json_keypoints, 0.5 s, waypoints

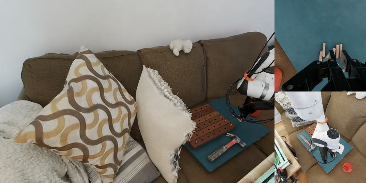R 409 -297 91, -1 0 -100, 35 94 -1, 18. Camera 1 733 880, 70 -37 -60, -43 -90 5
{"arm": {"points": [410.7, -297.1, 210.7, 402.7, -315.2, 90.8, 416.1, -279.5, 90.6]}}

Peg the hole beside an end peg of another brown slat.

{"arm": {"points": [411.1, -299.8, 193.1, 404.1, -317.5, 73.1, 417.8, -281.7, 73.1]}}
